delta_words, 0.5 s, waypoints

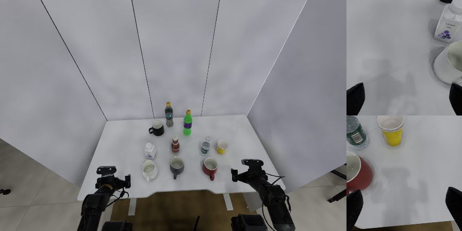R 332 713 286, 1 75 67, 100 0 -2, 99. L -293 712 261, -4 75 66, 100 0 6, 99. Camera 891, -2 72 69, 100 3 0

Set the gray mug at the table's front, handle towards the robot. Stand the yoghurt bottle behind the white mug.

done
